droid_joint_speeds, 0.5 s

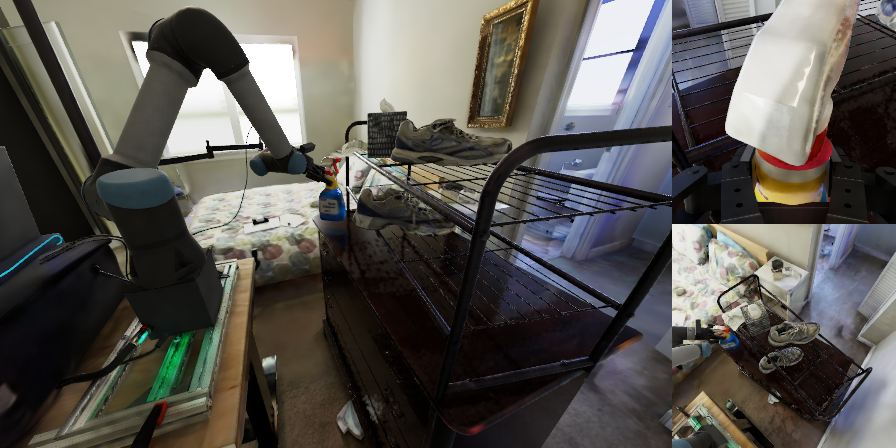R joints -137 -53 112 -169 -148 67, 487 350 200, 71 -49 -51, -57 -82 0, 39. Camera 283 -555 442, 21 88 -43, 97 -26 -5

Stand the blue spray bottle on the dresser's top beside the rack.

[-0.02, 0.10, -0.03, -0.09, 0.01, -0.03, 1.00]
